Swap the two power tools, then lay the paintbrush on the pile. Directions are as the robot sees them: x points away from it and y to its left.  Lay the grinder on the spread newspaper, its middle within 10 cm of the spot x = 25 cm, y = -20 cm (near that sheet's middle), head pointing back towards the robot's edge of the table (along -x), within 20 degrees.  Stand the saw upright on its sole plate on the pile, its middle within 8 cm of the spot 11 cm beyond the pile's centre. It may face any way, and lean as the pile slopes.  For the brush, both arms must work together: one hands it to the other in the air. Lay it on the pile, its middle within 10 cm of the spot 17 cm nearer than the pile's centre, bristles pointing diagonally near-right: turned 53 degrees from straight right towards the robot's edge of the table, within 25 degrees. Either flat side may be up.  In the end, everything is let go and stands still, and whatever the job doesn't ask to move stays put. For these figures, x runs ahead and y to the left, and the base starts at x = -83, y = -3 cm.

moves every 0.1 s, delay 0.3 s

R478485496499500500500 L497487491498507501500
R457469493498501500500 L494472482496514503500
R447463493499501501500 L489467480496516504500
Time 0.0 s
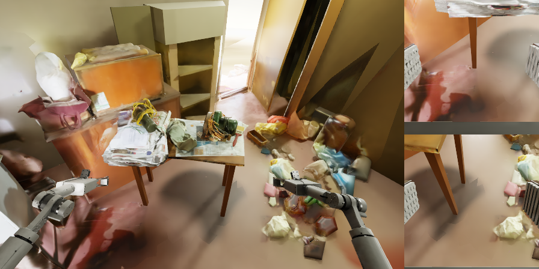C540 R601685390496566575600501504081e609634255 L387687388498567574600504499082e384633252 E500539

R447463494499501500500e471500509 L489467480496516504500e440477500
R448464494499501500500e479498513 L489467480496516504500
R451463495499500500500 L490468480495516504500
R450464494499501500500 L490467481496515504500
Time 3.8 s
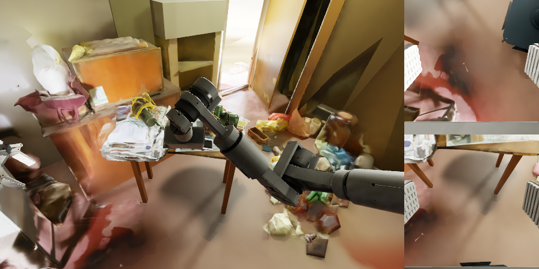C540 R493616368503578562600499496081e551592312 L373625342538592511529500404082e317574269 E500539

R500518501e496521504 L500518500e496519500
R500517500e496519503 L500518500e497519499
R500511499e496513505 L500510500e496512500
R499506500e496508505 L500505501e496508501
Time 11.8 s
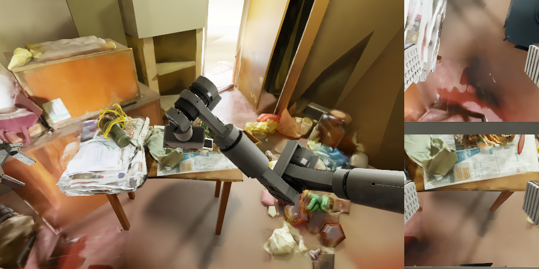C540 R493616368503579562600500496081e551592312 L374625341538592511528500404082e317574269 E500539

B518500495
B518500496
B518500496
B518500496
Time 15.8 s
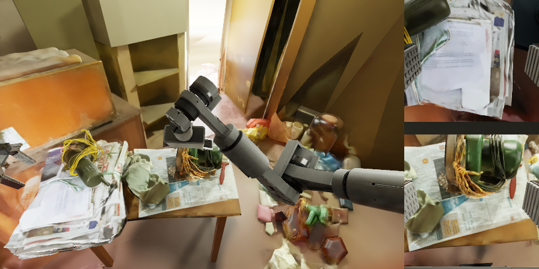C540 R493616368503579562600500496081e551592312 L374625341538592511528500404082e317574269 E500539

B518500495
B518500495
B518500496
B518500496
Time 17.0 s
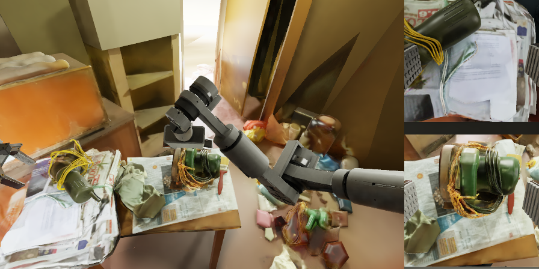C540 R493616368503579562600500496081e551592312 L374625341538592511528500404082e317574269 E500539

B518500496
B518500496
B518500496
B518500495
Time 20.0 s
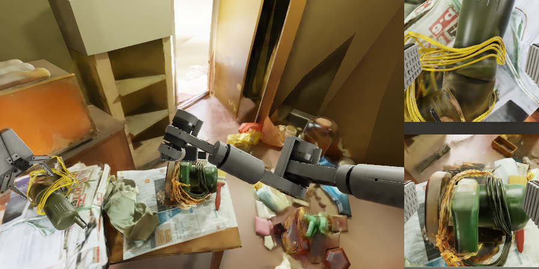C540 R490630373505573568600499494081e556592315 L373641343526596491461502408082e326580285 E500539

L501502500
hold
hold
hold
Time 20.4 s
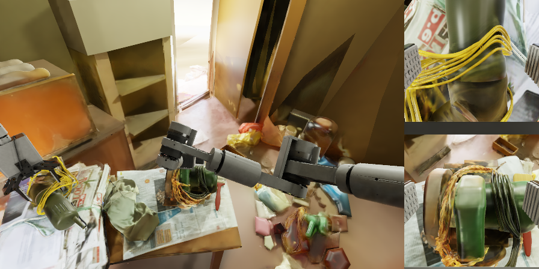C540 R488637374505572569600499494081e556592316 L373648343518597486438500422082e329582290 E500539

R501510506501501500494 L498513500499502500500
R502519512501501500494 L496526500499503501500
R503520510500501500491 L497525499
R502518508e502496504 L499520499
R501516507e502493506 L500518499
R502511508 L500517499
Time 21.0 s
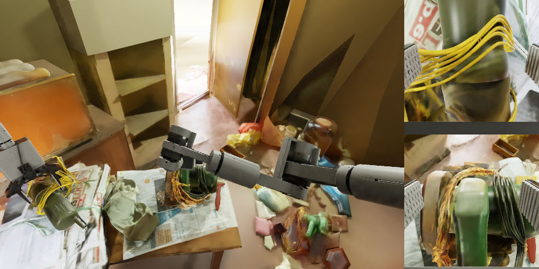C540 R488640377505571570600500493075e556592315 L371654343516597485436499423082e330584289 E500539

R502511505500500500495 L500517499
R501512504500501500495 L500517499
R501513505500501499494e499495503 L500515499
R501513505e500494504 L500513500
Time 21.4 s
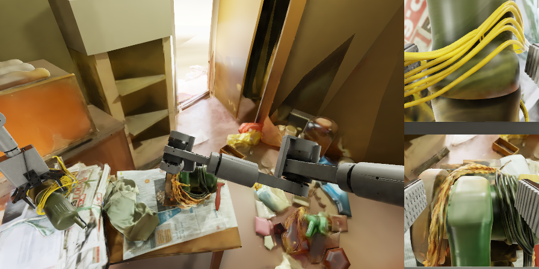C540 R489646380506571570600500492072e557591316 L371661343516597485436499423082e331586288 E500539

R501506504500500500490 L500507500
R501502501500500500491
R501500500500500500460 L500501500500501500460
R500500500500500500460 L500501500500501499460
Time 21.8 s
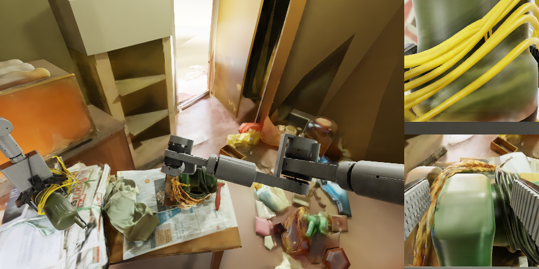C540 R490652382507571570600499491066e557590317 L371667343516597485436499423082e333589288 E500539

R500500500500500500460 L501500500500500499460
R500500500500500500464 L500500500500500500460
R500501500500500500464 L500500500500500500460
R501501500500500500464
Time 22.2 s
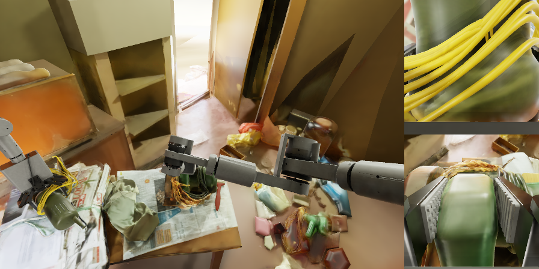C540 R489652382506571571600499492037e557590317 L371667343517597485436499423077e333589287 E500539

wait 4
R500495500 L500493500
R500489500 L500485500
R501487500 L501474500500498501490
R500486501 L504464503501495500490
R499479502e500485510 L505459504502493500490
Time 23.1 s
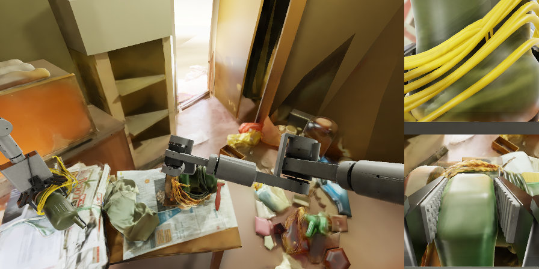C540 R489652382506571570600499492037e557590317 L371667343517597485436499423077e333589287 E500539

R498472503e500481512 L505458504502493501490
R497467504 L511465505502491501490
R498467503 L518472507501489501490
R503471503 L525482508501484501490
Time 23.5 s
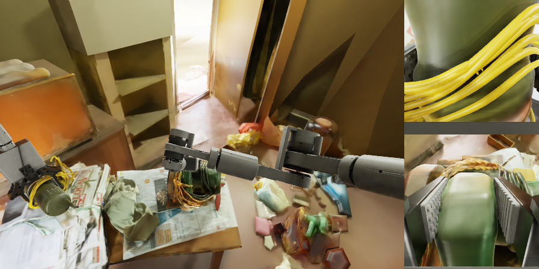C540 R492648380509573567600497491037e558587320 L372652342517598486443498418076e330584289 E500539

R507474504 L531490509501479501490
R517476506 L534495507501479501490
R525478507e525488516 L535498508501480501490
R530481508e529489516 L537499509500480501490e523516517
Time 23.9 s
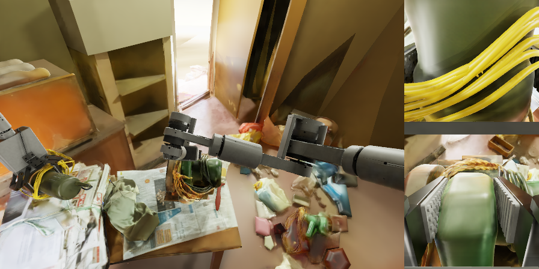C540 R492636380508573568600498491037e560581324 L381642345517598491464497407076e332582293 E500539

R533483509 L538499509501479501490e527516519
R534484509 L539498509501480501490
R534485508 L537498508500481501490
R534484508501500501490 L537499509501480501490
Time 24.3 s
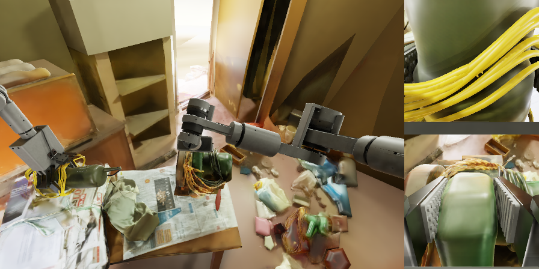C540 R504629382508573568600498491037e570578330 L396641348516599497497497400076e340587299 E500539

R535483508 L537499508501480501490
R534483508 L538499508501480501490
R533483508e529498503 L539500509501479502490
R534483508e529497502 L539501508500479501490
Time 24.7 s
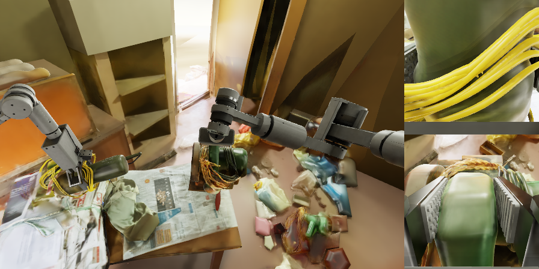C540 R518624384507573568600498491037e584576334 L411641352513599502530498405076e352592307 E500539

R534483507 L539502508499480501490
R534482507 L539503508499480501490
R535481508 L541504509500480500490
R531483508502501500490 L542506508499480500490
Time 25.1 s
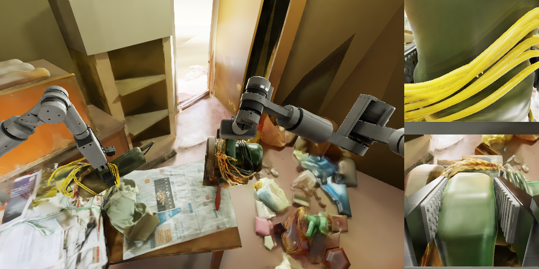C540 R531619386507573568600498491037e596575335 L425642355509599506557500418076e365595314 E500539

R526485507 L542506508499479501490
R523487506 L541506508499479501490
R521488506 L541506508499480500490e548501503
R512491505 L540506508499480500490e547499502
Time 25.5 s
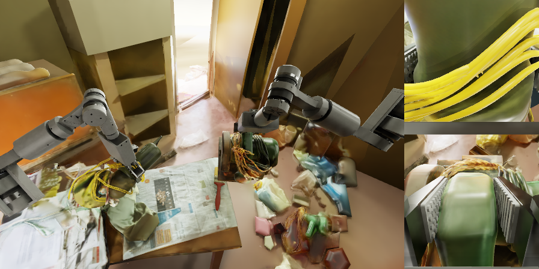C540 R547613388508573568600498491037e610571336 L444645359505600507583500445076e385597320 E500539

R503494503e505489502 L541506507499479501490
R499496502e502488503 L540508507499479501490
R499495503 L539510507499479500490
R499495503 L532518506498480500490
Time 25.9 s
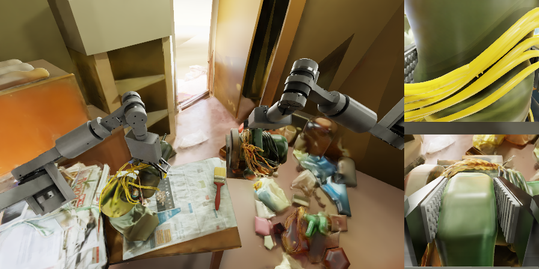C540 R554610389508573568600497491037e617568336 L461649363500600507597501475076e405597321 E500539

R499495503 L526526505498482500490e525492499
R499495503 L518533504499484501490e517495498
R499496503e502489502 L512536504500487501490
R499496502e502487502 L506533501500494500490
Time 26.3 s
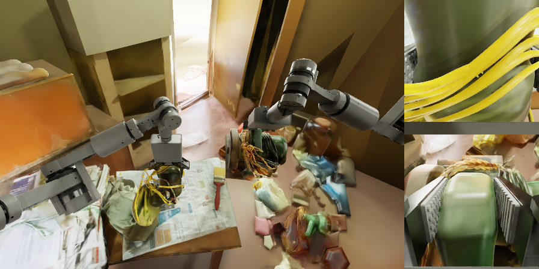C540 R553610389508573568600498490037e618566336 L475654366499600505600501505076e420594321 E500539

R500494503 L502530499
R500494503 L501530499
R499495503 L500530500e502500498
R499496503 L501522500e501497501
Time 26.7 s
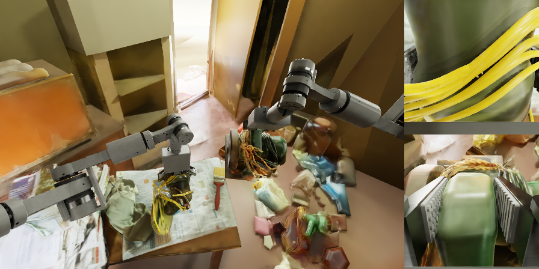C540 R553611389508573568599498490037e618563337 L481671368498600504597501523076e426595319 E500539

R499496502e501490502 L497516500
R499495502e501488502 L499514499
R500494503 L500513498
R499495503 L500507498
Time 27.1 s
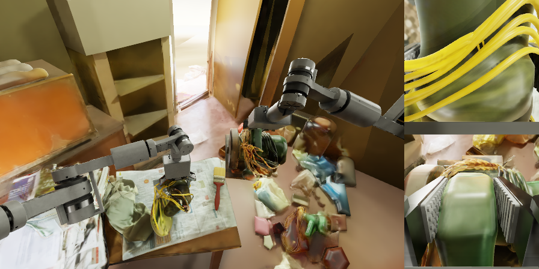C540 R553611389508573568600498490037e619563337 L481681370498600506598501522076e427596318 E500539

R499496503 L500501498e500496503
R499496503 Le500495504
R499495503
R499495503
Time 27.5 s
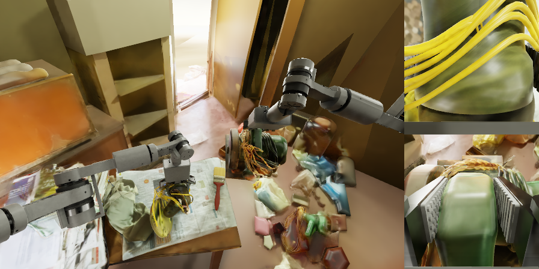C540 R553610389508573568599498490037e619560337 L480685370497600506598501522076e428597317 E500539

R499496502
R499495502
R499495503
R499496503
R499495503
R499495503
R499496502
R499496502
R499495503 L500500500500499500514
R499495503 L500500500500499500505
R499496502 L500499499499499500505
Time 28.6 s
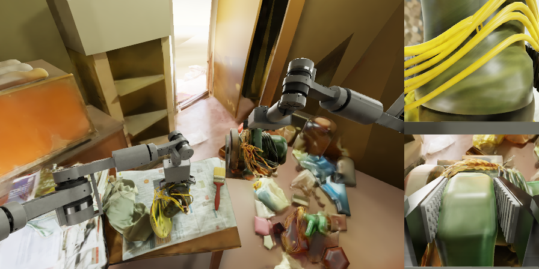C540 R553610389508573568599498490037e619560337 L480685369497600506598501522076e427596317 E500539

R499496502
R499495503 L500488501e494490509
R499495503 L500476501e490486513
R499496503 L498469503
